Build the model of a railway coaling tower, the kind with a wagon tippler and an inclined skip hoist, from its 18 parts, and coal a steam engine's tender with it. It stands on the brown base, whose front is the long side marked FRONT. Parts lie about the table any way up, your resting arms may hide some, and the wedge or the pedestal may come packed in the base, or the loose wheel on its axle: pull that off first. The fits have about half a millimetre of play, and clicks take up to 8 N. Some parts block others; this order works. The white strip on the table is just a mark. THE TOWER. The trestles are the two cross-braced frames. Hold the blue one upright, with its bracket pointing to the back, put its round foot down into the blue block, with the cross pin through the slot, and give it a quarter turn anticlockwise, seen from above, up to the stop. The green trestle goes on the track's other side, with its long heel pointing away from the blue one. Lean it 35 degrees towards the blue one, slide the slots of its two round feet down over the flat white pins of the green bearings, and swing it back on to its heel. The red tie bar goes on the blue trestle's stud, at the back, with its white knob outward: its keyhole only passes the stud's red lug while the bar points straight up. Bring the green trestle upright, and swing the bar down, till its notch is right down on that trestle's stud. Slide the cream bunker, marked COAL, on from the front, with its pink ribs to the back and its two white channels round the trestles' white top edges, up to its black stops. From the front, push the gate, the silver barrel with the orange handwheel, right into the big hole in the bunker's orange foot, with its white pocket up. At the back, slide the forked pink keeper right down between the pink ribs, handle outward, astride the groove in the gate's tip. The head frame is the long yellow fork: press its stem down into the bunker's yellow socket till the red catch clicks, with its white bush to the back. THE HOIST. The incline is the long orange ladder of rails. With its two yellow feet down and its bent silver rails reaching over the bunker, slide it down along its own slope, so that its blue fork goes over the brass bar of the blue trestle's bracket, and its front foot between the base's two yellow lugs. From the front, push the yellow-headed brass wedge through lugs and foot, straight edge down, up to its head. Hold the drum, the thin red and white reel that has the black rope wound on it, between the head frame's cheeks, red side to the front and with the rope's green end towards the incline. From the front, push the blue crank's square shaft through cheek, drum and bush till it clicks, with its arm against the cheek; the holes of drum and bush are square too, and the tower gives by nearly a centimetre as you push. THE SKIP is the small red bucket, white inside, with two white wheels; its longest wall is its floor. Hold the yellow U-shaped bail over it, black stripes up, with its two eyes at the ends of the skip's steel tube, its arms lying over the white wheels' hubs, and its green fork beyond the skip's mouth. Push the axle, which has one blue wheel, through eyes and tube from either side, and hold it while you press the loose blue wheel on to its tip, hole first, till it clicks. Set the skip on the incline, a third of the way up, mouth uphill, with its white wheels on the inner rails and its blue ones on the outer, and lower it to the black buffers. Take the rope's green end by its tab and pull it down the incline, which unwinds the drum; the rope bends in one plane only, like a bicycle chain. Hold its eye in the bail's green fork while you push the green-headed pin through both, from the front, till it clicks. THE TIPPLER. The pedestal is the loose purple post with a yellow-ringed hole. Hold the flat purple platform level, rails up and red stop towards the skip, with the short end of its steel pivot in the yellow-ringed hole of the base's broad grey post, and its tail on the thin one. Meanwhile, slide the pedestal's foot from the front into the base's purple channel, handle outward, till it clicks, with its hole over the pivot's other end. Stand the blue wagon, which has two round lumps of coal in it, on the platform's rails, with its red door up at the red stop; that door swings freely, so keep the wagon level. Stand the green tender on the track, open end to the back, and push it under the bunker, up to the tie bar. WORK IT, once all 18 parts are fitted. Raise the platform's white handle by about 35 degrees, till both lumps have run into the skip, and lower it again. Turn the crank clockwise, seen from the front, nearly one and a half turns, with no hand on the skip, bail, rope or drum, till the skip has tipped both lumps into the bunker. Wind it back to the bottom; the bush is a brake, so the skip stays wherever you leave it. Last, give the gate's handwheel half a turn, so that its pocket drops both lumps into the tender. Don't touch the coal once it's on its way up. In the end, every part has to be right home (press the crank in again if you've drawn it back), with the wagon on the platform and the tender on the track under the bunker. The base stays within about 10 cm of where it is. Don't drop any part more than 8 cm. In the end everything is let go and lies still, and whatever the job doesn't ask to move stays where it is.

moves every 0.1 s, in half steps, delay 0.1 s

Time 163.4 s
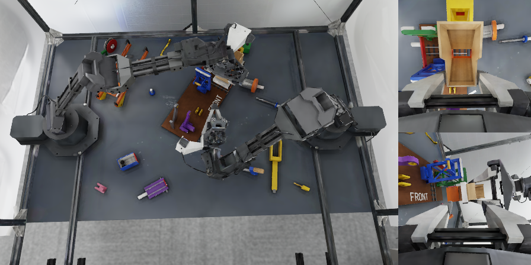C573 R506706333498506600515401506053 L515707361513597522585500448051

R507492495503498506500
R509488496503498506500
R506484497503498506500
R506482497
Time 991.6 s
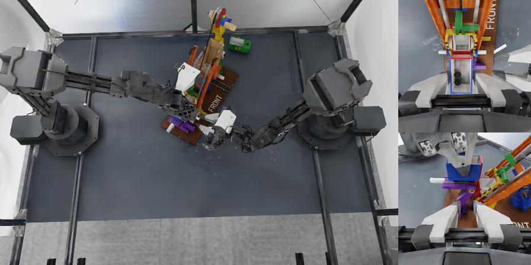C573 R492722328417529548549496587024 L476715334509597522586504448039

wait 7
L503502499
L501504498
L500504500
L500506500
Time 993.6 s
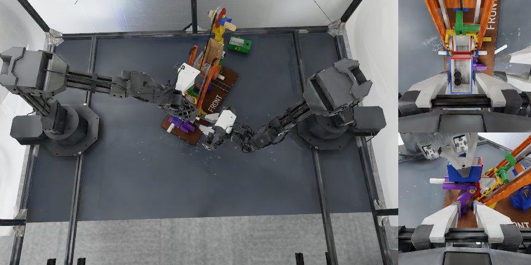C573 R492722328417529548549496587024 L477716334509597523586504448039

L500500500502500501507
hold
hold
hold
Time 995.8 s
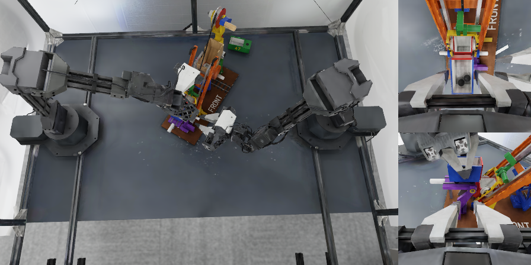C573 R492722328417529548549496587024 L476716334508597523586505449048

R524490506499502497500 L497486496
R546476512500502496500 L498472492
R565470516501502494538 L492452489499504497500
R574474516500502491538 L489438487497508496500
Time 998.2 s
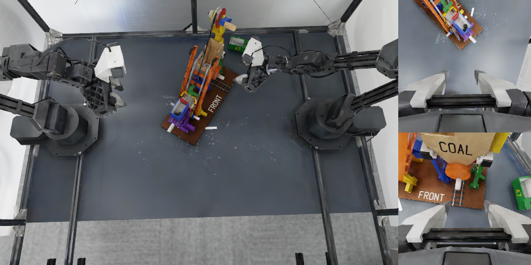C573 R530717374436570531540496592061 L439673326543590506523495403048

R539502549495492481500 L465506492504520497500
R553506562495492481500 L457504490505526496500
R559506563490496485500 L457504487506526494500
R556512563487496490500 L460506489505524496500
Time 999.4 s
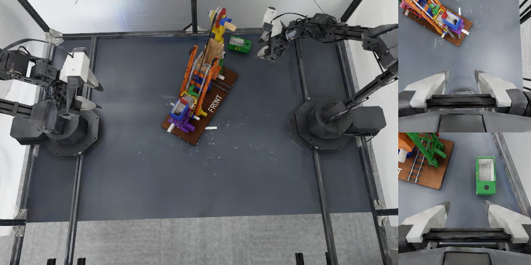C573 R550724402438577518527500596061 L427670324552586500500500400048

R503514543499500513500 L504514497
R509516546499502513500 L504510497
R510512540500504512500 L503504499
R496516528498504508500
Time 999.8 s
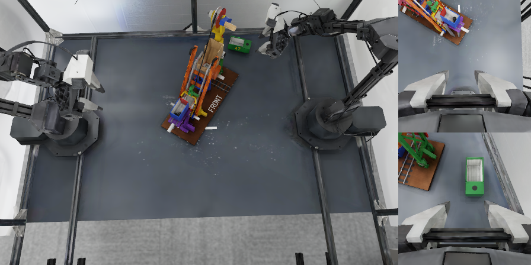C573 R552726408434573519526498597061 L427672323550587500500500400048

R488516518497502505500
R483516514
R482516511
R482516508
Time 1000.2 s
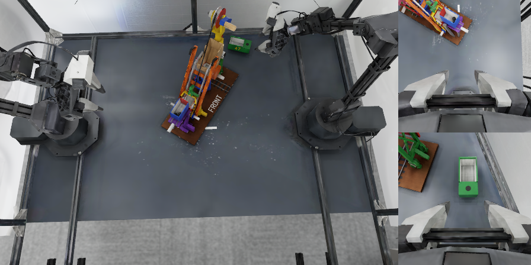C573 R551728411434572520527498596061 L427672323550587500499500400048

R480516507497500505500
R480516507
R484510505
R487508502
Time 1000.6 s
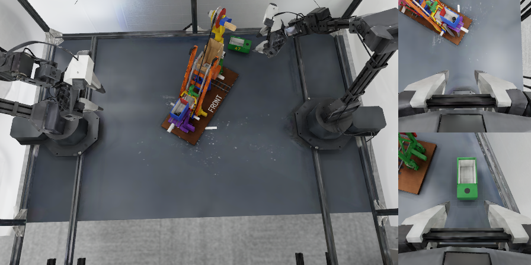C573 R549730412433572520527499596061 L427672323550587500499500400048

R490504501
R492504502
R491504500
R492502502
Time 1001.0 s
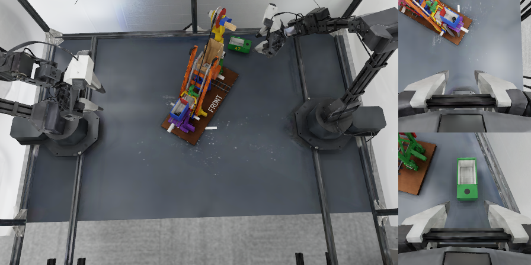C573 R549730412433572520527499596061 L427672323550587500499500400048

R493502501
R496502500
hold
hold
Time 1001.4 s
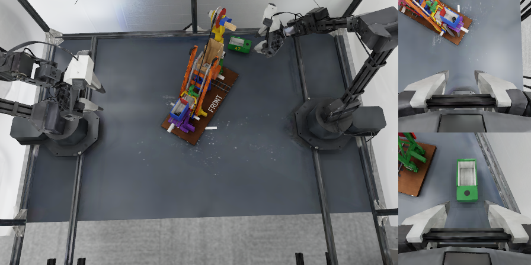C573 R548731412432571519527500596061 L427672323550587500499500400048

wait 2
R492508502
R483514506
R476520507
R476520507
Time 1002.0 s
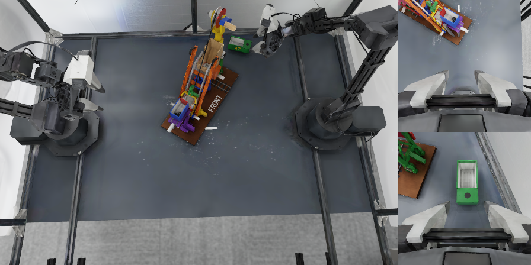C573 R546733413432571519527500596061 L427672323550587500499500400048

R480518507
R487514507
R490510506
R490510506
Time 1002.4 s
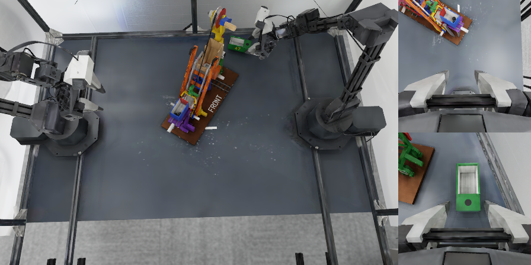C573 R542736413432571519527500596061 L427672323550587500499500400048

R490510506
R491510504
R491508504
R495506502
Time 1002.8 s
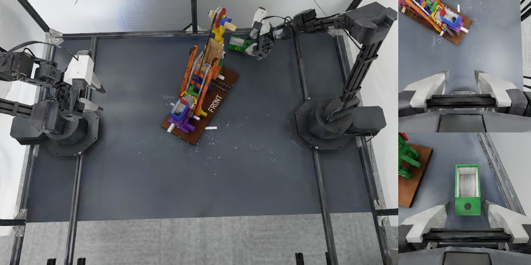C573 R541738414432571519527500596061 L427672323550587500499500400048

R498502503
hold
hold
R502500501500500500460
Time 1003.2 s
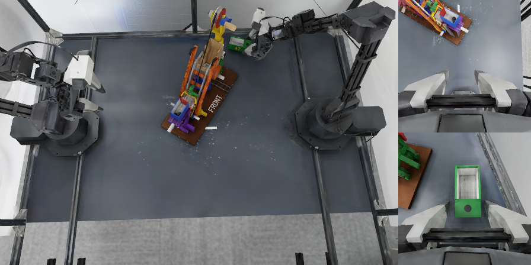C573 R540738414432571519527500596061 L427672323550587500499500400048

R502500501500500500460
R502500501500500500460
R501500503500500500460
R502500501500500500460
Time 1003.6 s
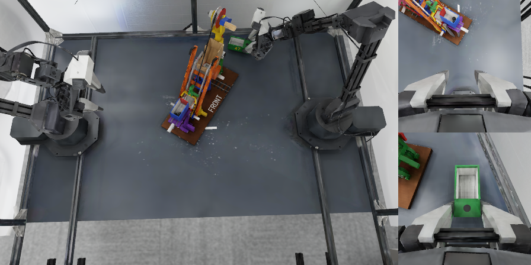C573 R540738414432571519527500596042 L427672323550587500499500400048

R502498501500500500460
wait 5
R500478500 L518502512505496503500
R500458500 L536504522511490509500
R521442500 L559504530516484512500
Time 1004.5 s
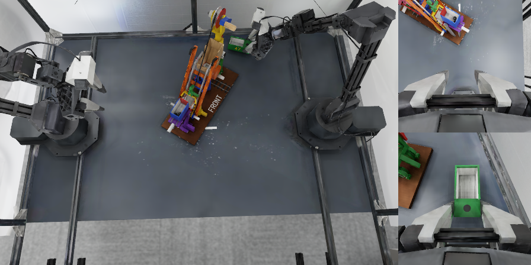C573 R541737413433572517527502596042 L429673325547588503501503400048

R540428506507500504490 L567502533518482512500
R553428511507502504490 L568500531519486511500
R567442503505504503490 L568502531520486509500
R573452493 L570502530521486507500
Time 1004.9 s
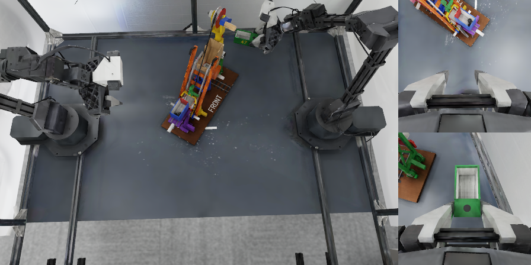C573 R548726415432571519526499597042 L440676331537591518510515402048

R578458488 L574504528522486506500
R552472493 L549496518515492502500
R551476487501502498490 L550500517516492500500
R559474480 L561504518518490501500
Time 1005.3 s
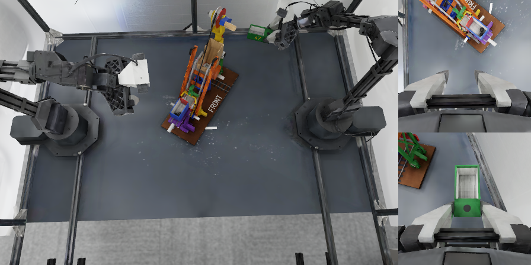C573 R559721413432571519526498597042 L450679335530591530515526405048

R573468477499504497490 L573508520522490501500
R554478485 L551500515516494500500
R551482478497504496490 L552502513517496498500
R557484468497504496490 L561506514520494497500
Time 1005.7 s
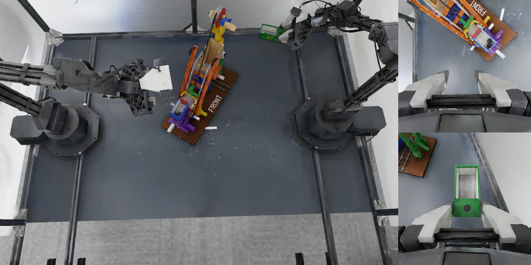C573 R569717410434572520527498596042 L460683338525588540518537409048

R570480461497504494490 L573514513523492499500
R550486475497506496490 L551502508515496497500
R545492468496506495490 L549502507516496495500
R549496454492506493490 L560508508520496493500
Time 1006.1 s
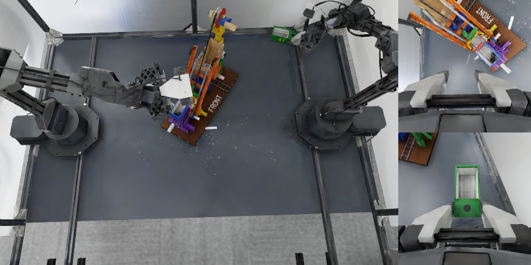C573 R579714405437575520528498596042 L470687340522584550519547414048

R563494446491508491490 L571516508524496495500
R543496464494508494490 L548502504516498495500
R519512467491510492490 L549506502516500493500
R502524460486512488490 L559512501518500492500
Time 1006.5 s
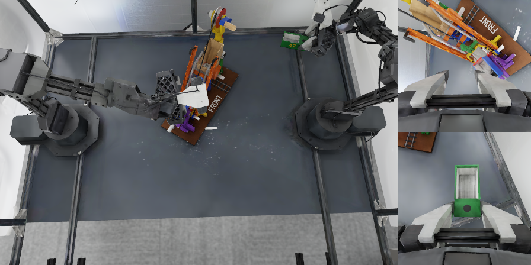C573 R587713398441579520532500595042 L478693340520579558519555419048

R496530454486512483490 L566520500523500492500
R469536465490510485490 L568524497523500492500
R449540476493510487490 L567524494524502490500
R436540483496508491490 L566526493524502490500
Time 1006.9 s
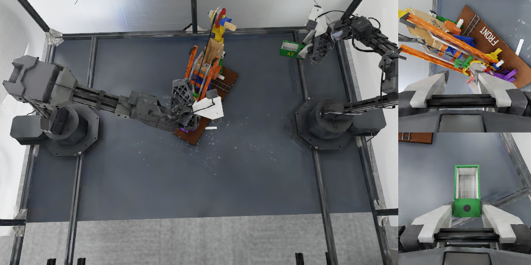C573 R583718392451586518540504592042 L490703340520570569518566427048

R434536483499508493490 L562524491522504489500
R432536483501508494490 L561528489522506489500
R435536482503508495490 L561526489520506488500
R431534475504506497490 L552520488518506487500
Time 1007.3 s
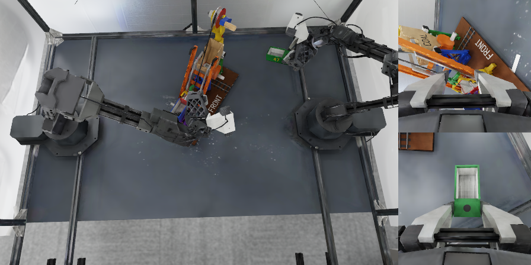C573 R573723390455587521544501590042 L499712339523561576516574435048

R430534470505506498490 L545512489514506487500
R437530469504506500490 L538502489511504488500
R437526465505504503490 L526486494507502488500
R437524460507506504490 L516474495504500489500
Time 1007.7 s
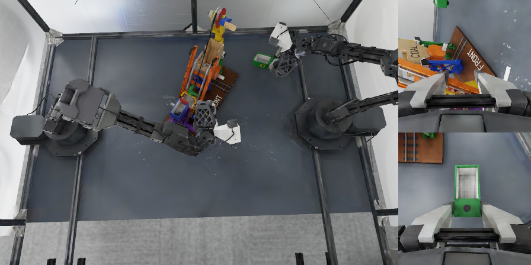C573 R560727385456586527548498587042 L505721337527555579515579441048

R445522460507504504490 L511464497501500489500
R445520455508502507490 L511462497501500489500
R445516451509502509490 L508464498501500489500
R448514450510500510490 L508464498501500489500
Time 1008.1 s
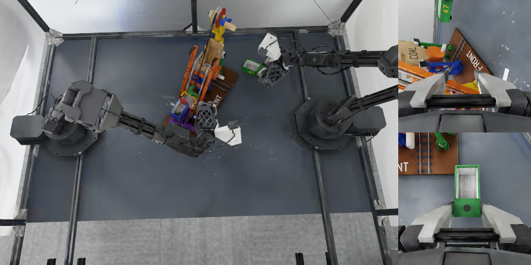C573 R550729378453583531552497585042 L506721337527554580515579441048

R450510442509498512490 L505468498500498491500
R453508441508498514490 L504470497499498493500
R459506443507502513490 L502476501498500495500
R478506462502504508490 L503484499
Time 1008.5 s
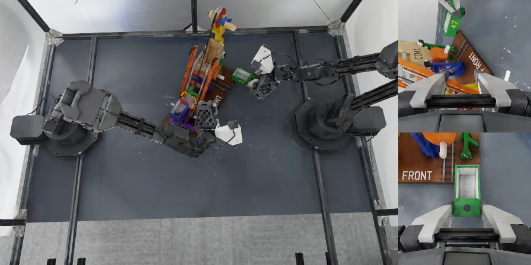C573 R540729369445576534550498587042 L506718337528553580517579442048

R481510473502502508490 L502496501
R482514479502502508490
R480514475505498507490
R480514475504496505490
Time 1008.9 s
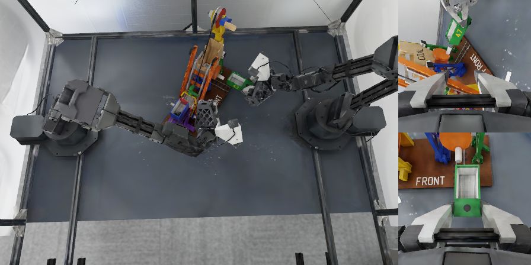C573 R535730363440571536552501585042 L507716337529553580518579441048

R490512485
R492512498
R494516503
R490516506
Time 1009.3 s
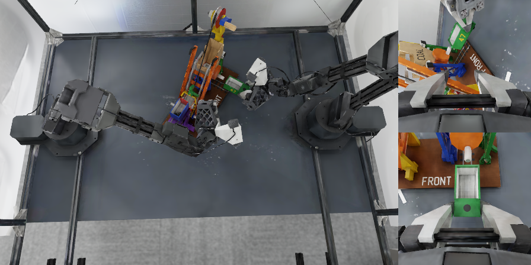C573 R533732361439571535551501586042 L507717337529553580518579441048

R486514508
R485512510
R487508511
R490502510
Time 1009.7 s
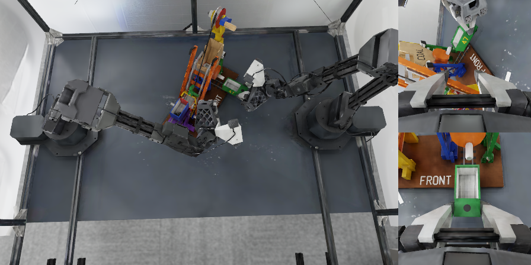C573 R532734361439571535550501586042 L507716337529553580518579441048

R493500508
R495500509
R496500507
R496500507
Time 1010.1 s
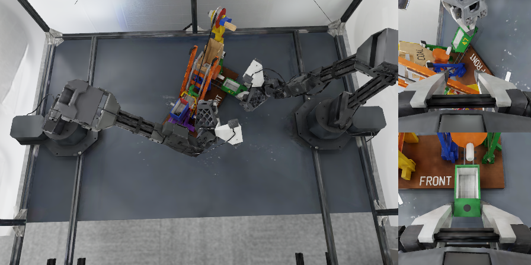C573 R531734361439571535550501586042 L507716337529553580518579441048

R497500505
hold
hold
hold
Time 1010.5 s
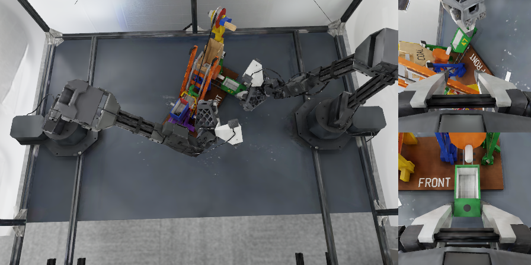C573 R531734362439571536551500586042 L507717337529553580518579441048

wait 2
R496500503
R492500507
R488500509
R490502506
R488498505
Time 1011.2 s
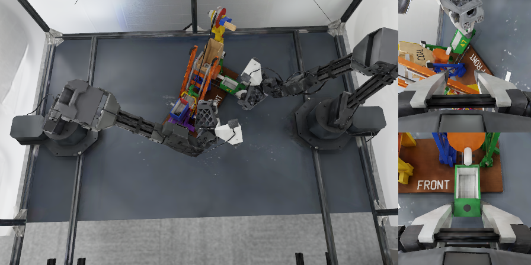C573 R530734364439570536551500586042 L507717337529553580518579441048

R488500505
R484500507502498501490
R490500506
R491500504
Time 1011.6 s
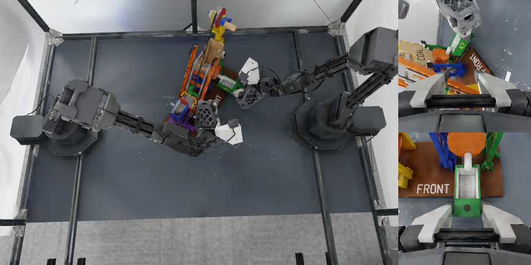C573 R528734365439570536551500586042 L507717337529553580518579441048

R489500508
R486500508
R490500506
R491500504
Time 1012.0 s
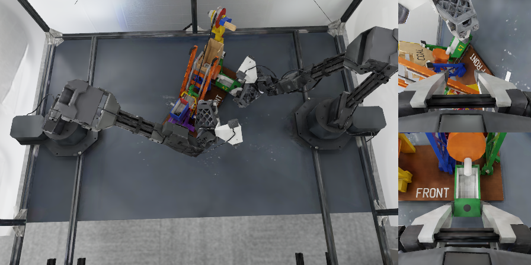C573 R526734366438570536551500586042 L507717337529553580518579441048

R488500505
R487502507
R490500506
R491500504
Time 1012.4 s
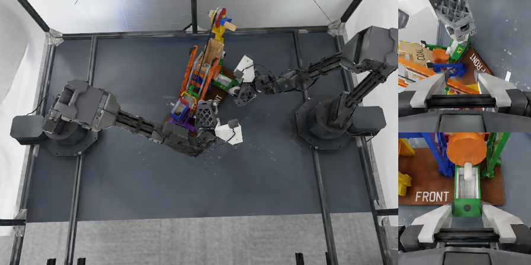C573 R524735367438570536551500586042 L507717337529553580518579441048

R491500504
R488500505
R488500505
R487498507
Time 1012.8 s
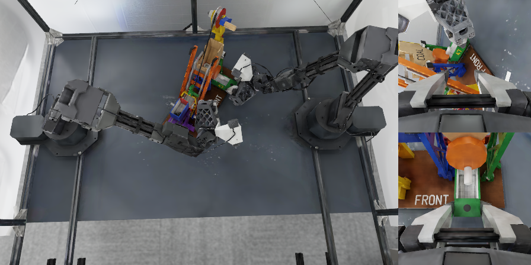C573 R522735368438570536551500586042 L507717337529553580518579441048

R487498507
R493498505
hold
hold
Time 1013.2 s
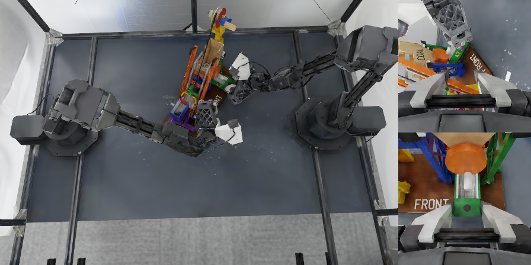C573 R520735369438570536551500586042 L507717337529553580518579441048

hold
R497498498
hold
hold
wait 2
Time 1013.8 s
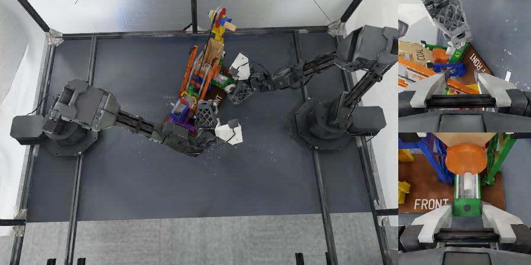C573 R520735369438570536551500586042 L507717337529553580518579441048

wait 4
R497498501
R496500503
R496498503
hold
hold
hold
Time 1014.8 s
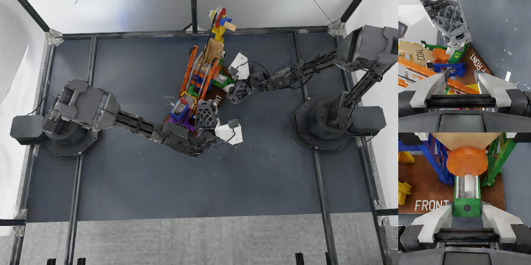C573 R520734369438570536550500586042 L507717337529553580518579441048

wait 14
R500502500
R500504500
R500506500
R500506500
R502506501
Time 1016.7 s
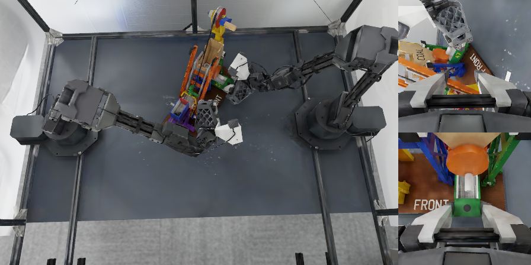C573 R520735369438570536550500587042 L507717337529553580518579441048

R502506501
R502504501
hold
hold
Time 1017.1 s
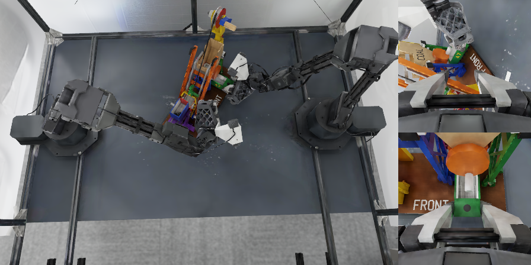C573 R519736369438570536550499587042 L507717337529553580518579441048

hold
hold
hold
hold
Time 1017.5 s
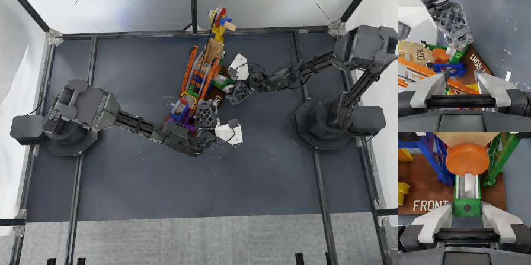C573 R519736369438570536550500586042 L507717337529553580518579441048

R501502498498500499514
R501502498498500499509
R503502499498500499507
hold
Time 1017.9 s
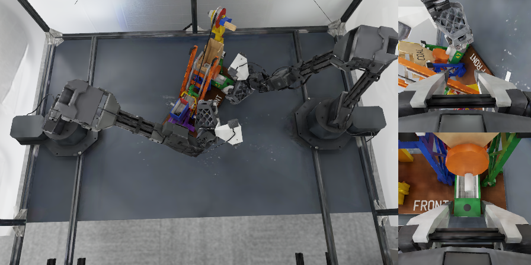C573 R519736369438570536550500586051 L507717337529553580518579441048

hold
hold
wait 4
R509502496
R514500492
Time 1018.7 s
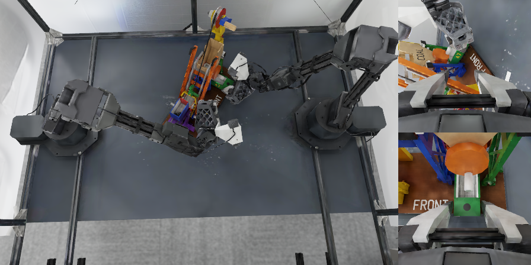C573 R520736369439571535550500586051 L507717337529553580518579441048

R521500487
R517494486
R514494487
R511496485
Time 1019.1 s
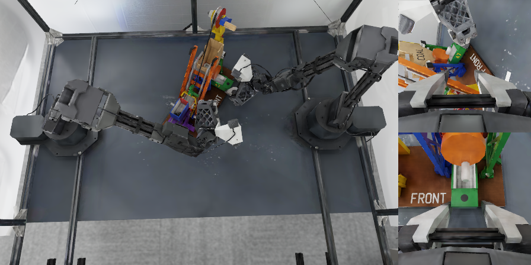C573 R524737368440571536551500586051 L507717337529553580518579441048

R505494487
R505496487
R508498486
R508498486
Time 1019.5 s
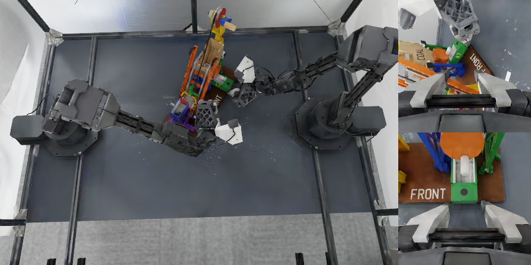C573 R526738367440571536552500586051 L507717337529553580518579441048

R504496489
R499494490
R498494492
R498494492
